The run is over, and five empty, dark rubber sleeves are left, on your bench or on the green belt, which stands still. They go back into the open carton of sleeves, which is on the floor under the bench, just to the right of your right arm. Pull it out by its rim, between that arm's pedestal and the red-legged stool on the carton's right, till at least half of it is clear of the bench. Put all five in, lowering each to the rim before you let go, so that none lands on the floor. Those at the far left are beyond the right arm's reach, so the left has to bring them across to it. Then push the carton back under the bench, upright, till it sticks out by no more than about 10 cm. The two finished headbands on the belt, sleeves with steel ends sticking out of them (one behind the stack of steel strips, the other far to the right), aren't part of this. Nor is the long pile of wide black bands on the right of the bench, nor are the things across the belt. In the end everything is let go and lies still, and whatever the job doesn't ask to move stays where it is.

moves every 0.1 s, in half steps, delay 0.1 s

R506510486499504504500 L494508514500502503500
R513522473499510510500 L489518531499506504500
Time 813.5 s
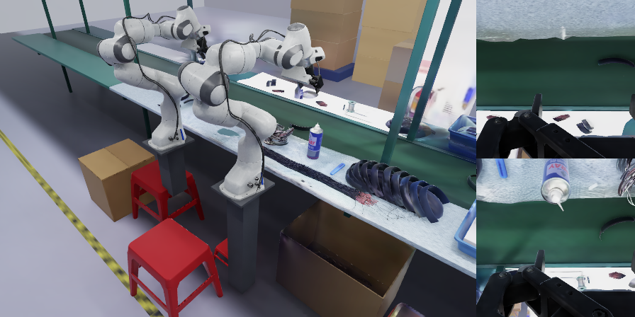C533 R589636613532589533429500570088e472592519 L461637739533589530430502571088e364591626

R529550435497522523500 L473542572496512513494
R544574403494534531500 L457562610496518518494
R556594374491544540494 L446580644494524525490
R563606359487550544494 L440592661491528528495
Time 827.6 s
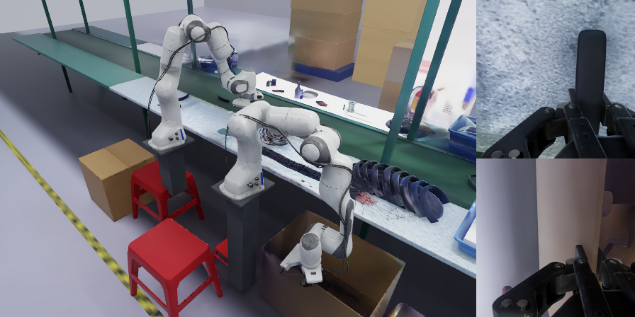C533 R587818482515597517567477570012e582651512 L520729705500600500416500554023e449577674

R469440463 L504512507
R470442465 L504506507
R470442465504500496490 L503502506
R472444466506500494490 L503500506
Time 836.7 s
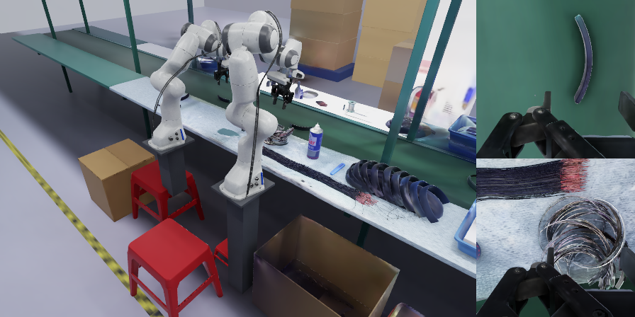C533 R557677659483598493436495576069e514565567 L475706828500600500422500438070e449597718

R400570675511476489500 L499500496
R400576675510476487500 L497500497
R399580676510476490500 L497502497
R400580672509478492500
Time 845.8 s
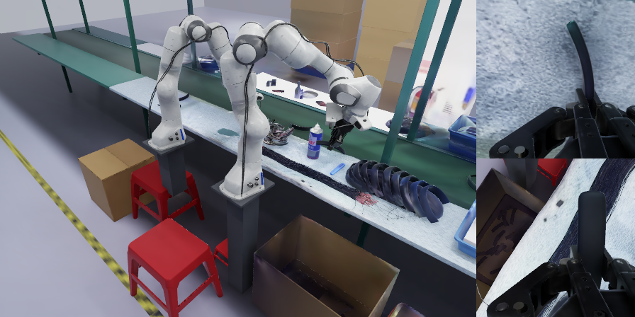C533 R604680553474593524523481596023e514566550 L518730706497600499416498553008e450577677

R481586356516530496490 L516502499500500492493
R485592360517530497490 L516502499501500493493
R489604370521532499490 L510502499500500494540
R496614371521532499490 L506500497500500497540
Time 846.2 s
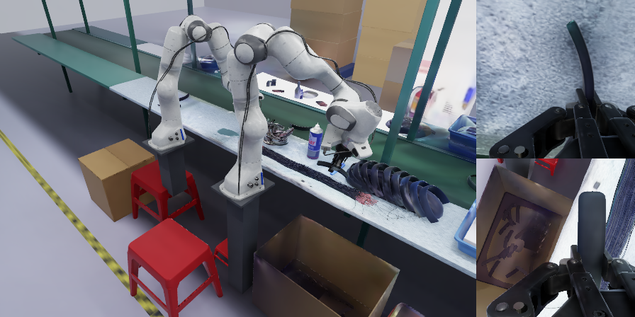C533 R601692528481592533540476588023e523567548 L520730706499600500415499553009e450577677

R501632378523534500490 L501500499500500497540
R503646384521534502490 L500498500500500500537
R502666397518530502490 L497498500500500500529
R502678408517524500490 L497500500500500500520
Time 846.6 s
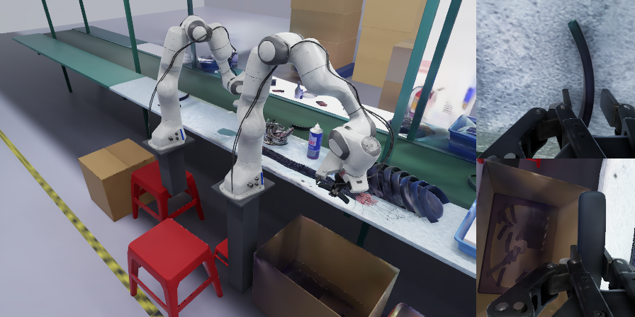C533 R601709508490589544557469576023e547573547 L521730706500600500415500553041e450578677

R503688432513516496490 L497500500500500500512
R504692448510510490490
R507694465507506487490
R510692476506506486490
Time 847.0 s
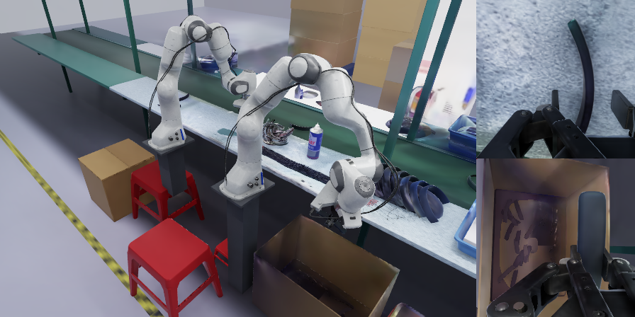C533 R599736495493588548565468569023e572591540 L521730706500600500415500553057e450578677

R511690489506508483490
R511690497504508482490
R511688509504510482490
R511688514504510482490
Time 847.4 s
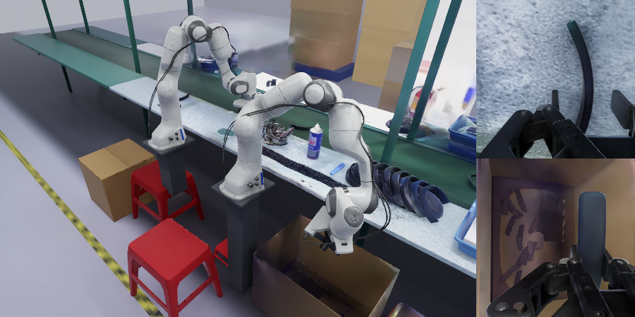C533 R598765493497588548566466567023e583611530 L520730706500600500415500553057e450578677

R513686521504510482490
R513684524503510480490
R514664523502510482490
R517646520502510482490
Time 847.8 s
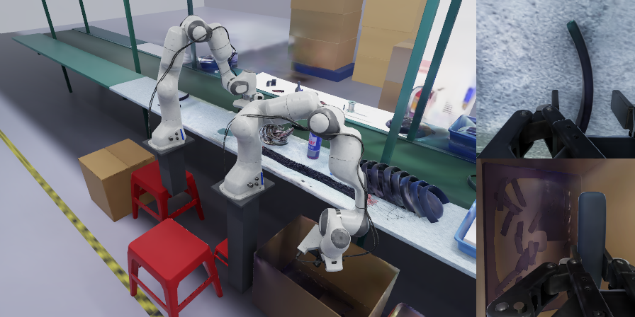C533 R597793496502588548566463565023e587632522 L520730706500600500415500553057e450578677

R520612514503508483490
R523586509501508484490
R525558503501508484490
R525538503500508486490
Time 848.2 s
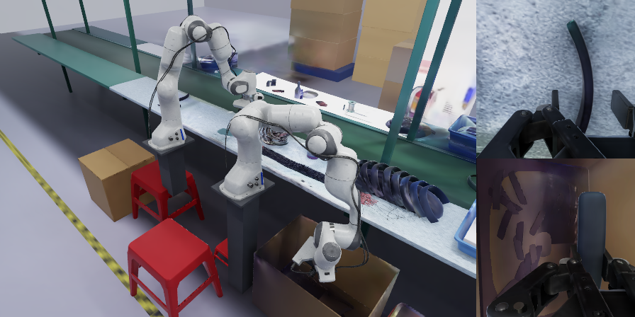C533 R596812499504587549566461564023e586649518 L520730706500600500415500553057e450578677

R524524502500508486490
R521516504500508486490
R520506503501508487490
R518498504501506487490
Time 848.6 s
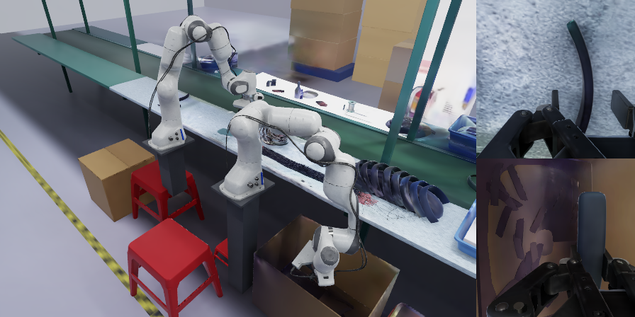C533 R596818499506587548566461564023e585654517 L520730706500600500415500553057e450578677

R518494504501506487490
R518490504501506487490
R517492506501506487540
R516494504501508490540
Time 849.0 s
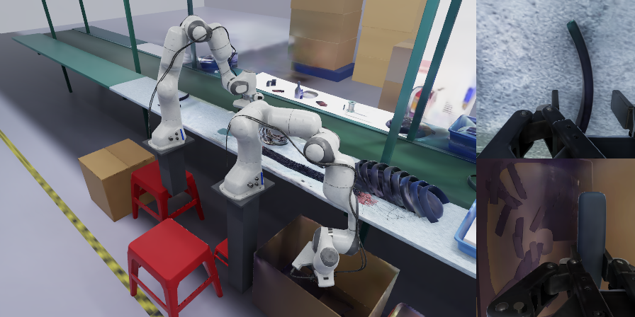C533 R597819499507587548566460563023e585655517 L520730706500600500415500553057e450578677

R511494506501506490540
R510494504501504493537
R510492504501504493527
R510492504501504493518
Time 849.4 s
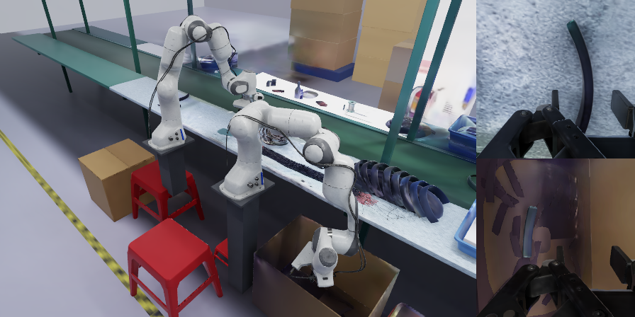C533 R597819499509587548566459562057e584655516 L520730706500600500415500553057e450578677

R510492504501504493508
R510492504501504493500
R507492504500502494500
R504492501
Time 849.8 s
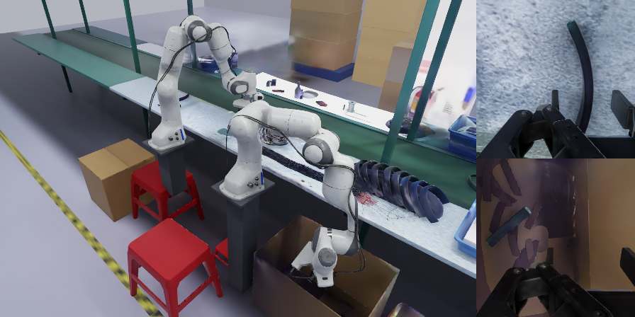C533 R598819499511587548566458562070e584655515 L520730706500600500415500553057e450578677

R503492500
R501490501
R500490503
R499492504
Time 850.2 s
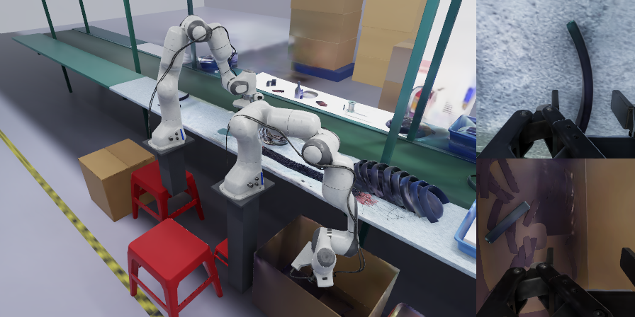C533 R599819499512587548566457562070e584655515 L520730706500600500415500553057e450577677

R496494504
R496496504
R496498501
hold
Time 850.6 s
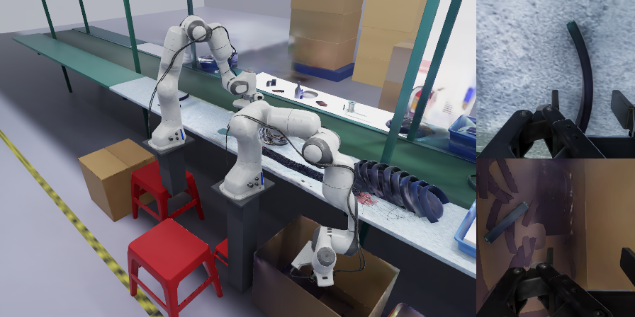C533 R599818499512587548566456561070e584654515 L520730706500600500415500553057e450577677

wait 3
R500484497 L500482500
R500466494 L500464500
R501418487501496504500 L490420513500500500513
R502374482501494507500 L474384525500500503513
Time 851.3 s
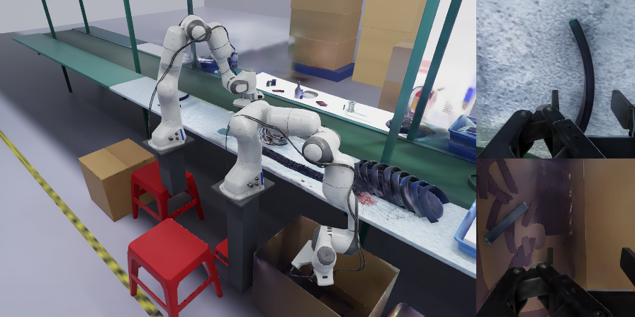C533 R599816499512587548566457561070e584651515 L521728706502600500415502553058e448576677

R499332479503492508500 L440388568499508504511
R499304482506492511500 L409408604499512504500
R496288490506494514500 L379446628499516504500
R494286497506496514500 L364476641499518504500
